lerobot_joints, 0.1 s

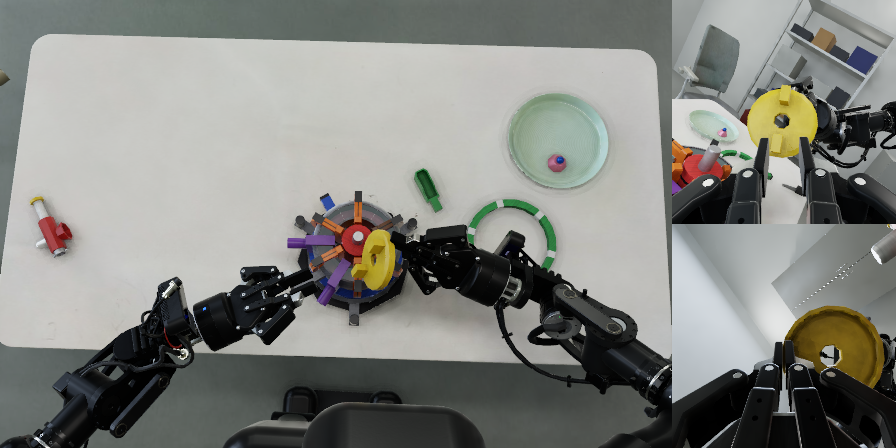R joints 42 -42 11 88 0 46 24, 347 -49 304, 31 94 17, -58 33 -74, 5. L joints 3 39 -56 -106 104 3 -36, 282 80 288, 44 -89 10, -78 -33 53, 25. Camera 140 29 1358, 21 1 -98, 5 -100 0
{"right_j1.pos": 41.9, "right_j2.pos": -42.2, "right_j3.pos": 10.8, "right_j4.pos": 88.4, "right_j5.pos": -0.3, "right_j6.pos": 46.3, "right_j7.pos": 23.6, "right_grip.pos": 6, "left_j1.pos": 3.5, "left_j2.pos": 39.0, "left_j3.pos": -55.6, "left_j4.pos": -106.4, "left_j5.pos": 104.2, "left_j6.pos": 2.9, "left_j7.pos": -36.1, "left_grip.pos": 29}

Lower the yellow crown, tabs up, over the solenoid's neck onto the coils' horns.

{"right_j1.pos": 41.8, "right_j2.pos": -39.7, "right_j3.pos": 10.6, "right_j4.pos": 89.1, "right_j5.pos": 1.9, "right_j6.pos": 45.4, "right_j7.pos": 23.8, "right_grip.pos": 0, "left_j1.pos": 3.3, "left_j2.pos": 39.3, "left_j3.pos": -55.2, "left_j4.pos": -106.4, "left_j5.pos": 103.9, "left_j6.pos": 3.3, "left_j7.pos": -36.0, "left_grip.pos": 28}
